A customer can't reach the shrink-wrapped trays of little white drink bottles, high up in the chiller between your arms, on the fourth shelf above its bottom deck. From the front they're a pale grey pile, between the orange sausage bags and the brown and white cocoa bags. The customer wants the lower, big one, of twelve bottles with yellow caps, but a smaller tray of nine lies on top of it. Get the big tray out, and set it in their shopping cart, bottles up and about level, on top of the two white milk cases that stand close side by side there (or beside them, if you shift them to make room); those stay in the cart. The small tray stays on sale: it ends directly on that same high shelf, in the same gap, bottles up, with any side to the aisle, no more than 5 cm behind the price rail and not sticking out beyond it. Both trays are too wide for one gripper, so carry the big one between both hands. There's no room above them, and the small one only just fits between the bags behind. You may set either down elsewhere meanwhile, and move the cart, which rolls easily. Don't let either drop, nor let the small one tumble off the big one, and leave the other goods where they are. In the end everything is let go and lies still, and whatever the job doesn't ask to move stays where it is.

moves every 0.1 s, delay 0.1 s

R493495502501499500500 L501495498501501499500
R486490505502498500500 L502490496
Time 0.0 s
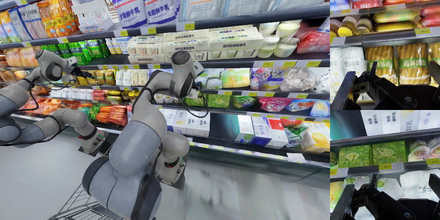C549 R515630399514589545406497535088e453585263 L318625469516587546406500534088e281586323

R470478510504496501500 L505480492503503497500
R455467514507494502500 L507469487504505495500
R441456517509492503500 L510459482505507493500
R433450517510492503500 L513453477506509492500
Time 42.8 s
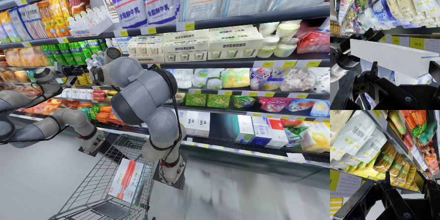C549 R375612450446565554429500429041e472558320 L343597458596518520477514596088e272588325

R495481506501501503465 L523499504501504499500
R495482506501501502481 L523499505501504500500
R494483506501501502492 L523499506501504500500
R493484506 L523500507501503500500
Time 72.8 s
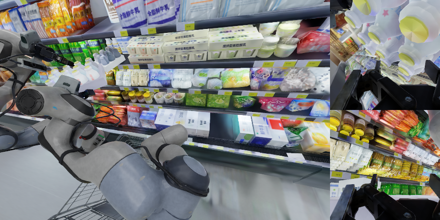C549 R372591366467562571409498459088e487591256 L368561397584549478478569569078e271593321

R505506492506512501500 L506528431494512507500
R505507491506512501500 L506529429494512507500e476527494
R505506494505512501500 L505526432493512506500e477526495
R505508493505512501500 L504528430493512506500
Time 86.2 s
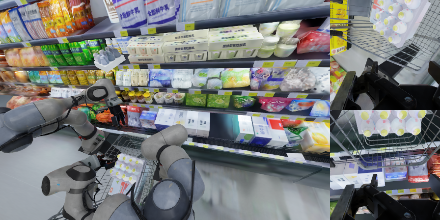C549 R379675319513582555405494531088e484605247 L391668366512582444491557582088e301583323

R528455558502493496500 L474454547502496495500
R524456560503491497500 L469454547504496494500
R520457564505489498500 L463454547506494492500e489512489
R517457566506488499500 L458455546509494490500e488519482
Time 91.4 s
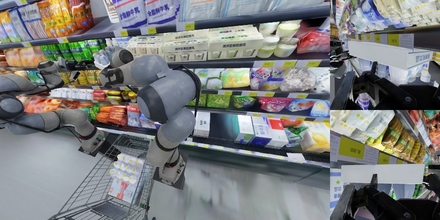C549 R385597450438544565428500431088e491560321 L343597472596520521476511596088e288571340

R501499497
R502500497
R502500497
R502500498
R502500498
R502500498
R502500498
R502500498
R502500498
R502500498
R502501498
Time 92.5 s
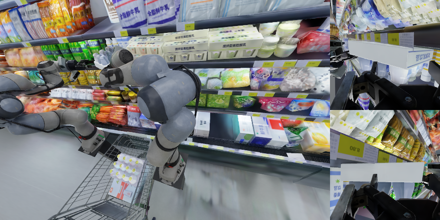C549 R385597450438544565428500431088e491561321 L343596472596520521477511597088e288571340

R502502498
R501503498
R501502498
hold
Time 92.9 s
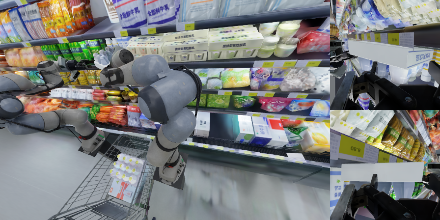C549 R385597450438544565428499431088e492561320 L343596472596520521477511597088e288571340

hold
hold
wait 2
R501505501499499499460 L502501500
R503510502498498498460 L504501500500499501500
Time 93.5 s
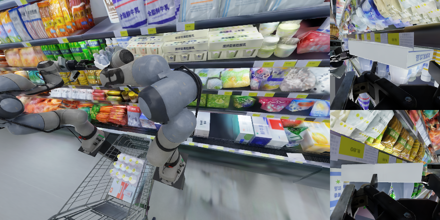C549 R385597449437544564428499430088e492561320 L343596472596520521477511597088e288571340

R505516504496497498460 L508503500500498501500
R506520505495496497460 L512503500500497501500
R504523507493496496460 L514504502500496501500
R500523507492496494460 L516505503500495500500
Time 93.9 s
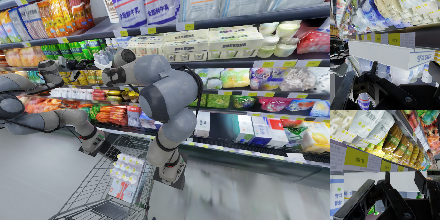C549 R387602450438549561429499429042e493561321 L344596473596521521477511597088e288571340

R495519510492496492464 L515506504500496500500
R490514514492497490480 L514506504501496500500
R484507520495498492492 L513506502501497500500
R480504526498500493500 L513505500
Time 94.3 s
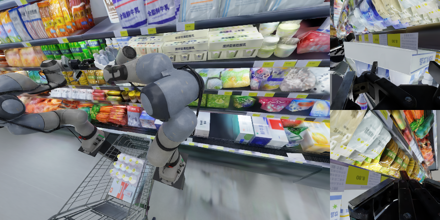C549 R388609449439559553433496426001e493561323 L349597474595522522475511596088e289570340

R480503529500501495500 L512505497
R480504527500502497500 L511504495
R482503524 L509504494
R484501522 L509503492
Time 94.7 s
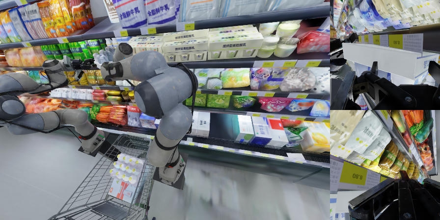C549 R385609452441562551433497426000e488560325 L352598474595522522475512596088e290570340

R486499520 L509503490501498499500
R487498518502501499500 L509503489501499499500
R487497517503501499500 L510503486501500499500
R486496517503501499500 L512504482501502499500
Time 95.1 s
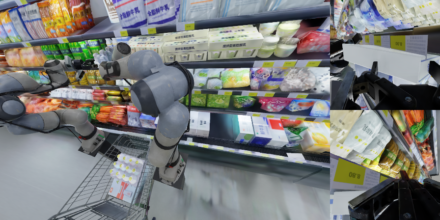C549 R383609454441562551433496426000e486560327 L353598474595522522475512596088e290570340

R485497518503501499500 L514504480
R484498520503501499500 L515504479501503499500
R483499522503502499500 L515503478501503499500
R482499523504502499500 L515503477501504499500
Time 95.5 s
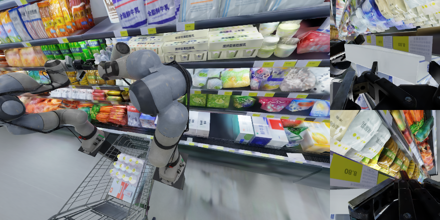C549 R381609455441562551433497426000e484560328 L355598473595522520477512596088e289570340

R481496518504502499500 L512502475501504499500
R480493513504503500500 L508501473501504499500
R480490507504503500500 L503499471501503498500
R480488502503504500500 L499498469500503498500
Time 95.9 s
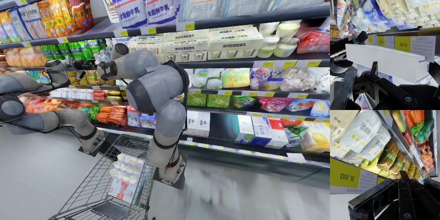C549 R379611455441563550433497426000e482559329 L356598472596522520477512597088e289570340

R482488503503504500500 L499498469500503498500
R485488503503505500500 L497498468501503498500
R487488503503505500500 L496499469501503499500
R489488504503505500500 L495499469501503499500
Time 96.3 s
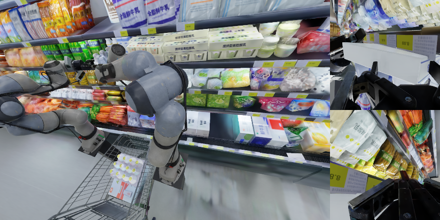C549 R376611452442564550433497426000e481559328 L354598471596520519478514597088e288571339

R490488505503504500500 L496499471501503500500
R491487505503504501500 L496499472
R491487504503504501500 L496499472
R491487503503504501500 L495499472501502499500
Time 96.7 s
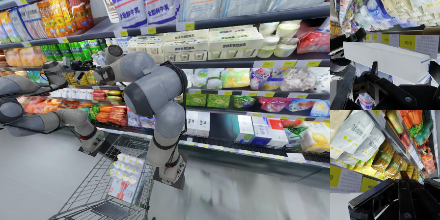C549 R375611450444565551431498427000e481559326 L353597469596519518479514597088e288572337

R492487503503503501500 L495499473
R493488505503503501500 L497499475
R495488506503502501500 L498500477
R496488508503503501500 L500500478
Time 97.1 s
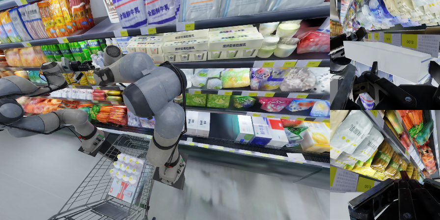C549 R374610449444565552431498428000e480559326 L351597467597518518480514597088e288573336

R496488508503502501500 L500500478
R496488508503502501500 L500500478
R495487508503502502500 L500499479
R495487508503502502500 L502498481
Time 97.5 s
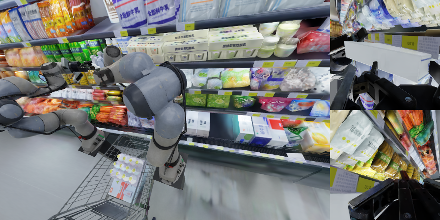C549 R374611449445565552431499428000e480559325 L351597466597519518479515597088e288573335

R495487508502502502500 L504498483
R495487508503502502500 L505498485502502501500
R495486508503502502500 L506498485502502501500
R495486508503502502500 L506498486502502501500
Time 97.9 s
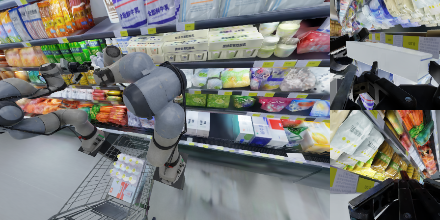C549 R374611449445565552431499428000e480559325 L350597465597518518479515597088e288575334

R497489507503501502500 L505499488502501502500
R499492506503500503500 L505500491503499502500
R502495506503499503500 L504502494503497503500
R504498505503498503500 L503503498503495504500
R506498507503498503500 L503503499503495504500
R507498509502498503500 L502503500503496504500
R507498510502499503500 L501502500503496503500
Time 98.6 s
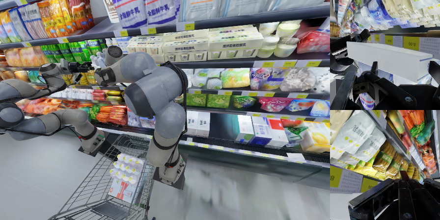C549 R376611450444564552431499428000e481559326 L350598465596520520477514596088e288576332

R507498511 L501502500502497502500
R501497509 L504502496502499502500
R495495507502499502500 L508502493502500502500
R490492507502499502500 L511502490502501501500
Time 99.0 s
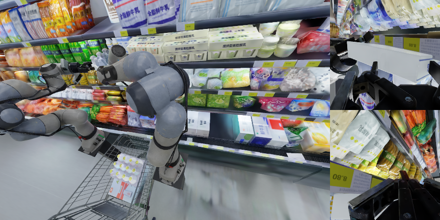C549 R379611452444564553431499428000e482559326 L351598465596520521476513596088e289576331

R486490507503499502500 L513502487501503501500
R483488509503500502500 L516501485500504500500
R481488510503500502500 L517501483500505499500
R481487508 L514499485500505499500
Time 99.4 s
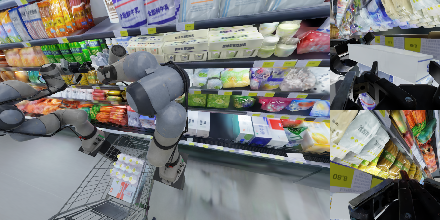C549 R379611453444564553431499428000e482559327 L351598464596521521476513596088e289577331

R481486507502500501500 L512498486500504499500
R481486505 L509496487500504498500
R482486505 L509496487500504498500
R482486504 L507495489500504498500
R484485503502502501500 L505494490500503498500
R485485503 L503493491501503498500
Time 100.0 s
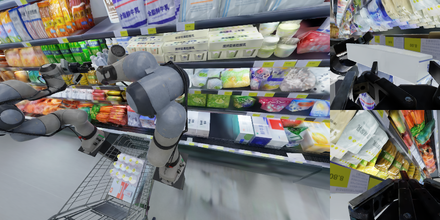C549 R378611452443564552432499427000e482559326 L351598464596520521476513596088e289577331

R486485504 L504493491501503498500
R488487506 L504493491501503498500
R490488507 L505493491501503498500
R491488508 L505494491501504498500
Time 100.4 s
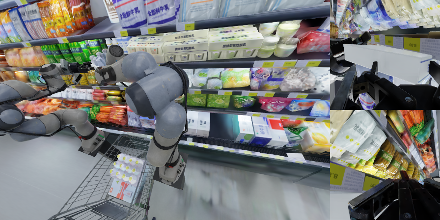C549 R376610450443564552431498427000e482559326 L350598464596520521476514596088e289577331

R491488508 L505494491501504498500
R491489509 L505494491501504498500
R492490509 L506494491501504499500
R493491509 L506494490501504499500
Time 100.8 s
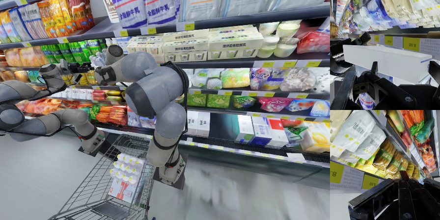C549 R376609450443564552431498428000e482559326 L350598465596520521476514596088e288577331

R493491509 L506494490501504499500
R493491508501501500540 L504494488501504499500
R492491507501502500540 L502494485501504499500
R492492507501502500540 L500494481501504499500
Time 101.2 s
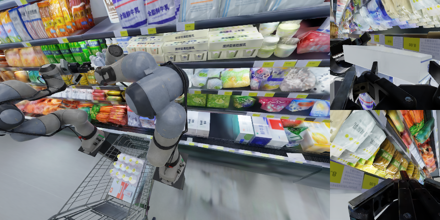C549 R376609450443564552431498428007e482559326 L350598465596520521476514596088e288577331

R492493506501502500540 L498494478502504499500
R492495506501502500540 L497494476502504499500
R493496507501502501540 L496494475502504499500
R493497508501503501536 L495495475502504499500
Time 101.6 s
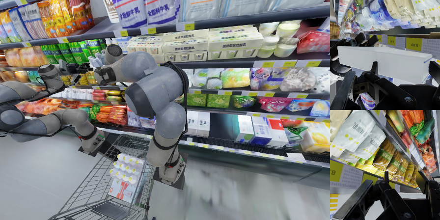C549 R376609450444564553431498428058e482559325 L349598462596519520477514596088e289578329

R493498508501503501524 L494496476502503499500
R492500509501503501511 L493496478502502499500
R493501510501503501500 L492497479
R492501513502502501500 L496497479501503500500
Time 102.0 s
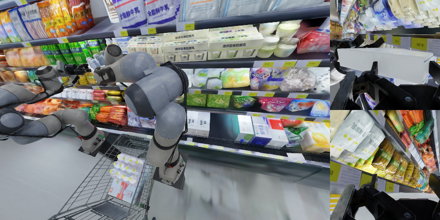C549 R375609449444564552431498428088e481559325 L347597458596519518479514597088e289581326

R492500515502501501500 L499497479501504500500
R490497516503499501500 L504497480501505500500
R488495517503498501500 L508497480501506499500
R486492517504497502500 L511498479501506499500
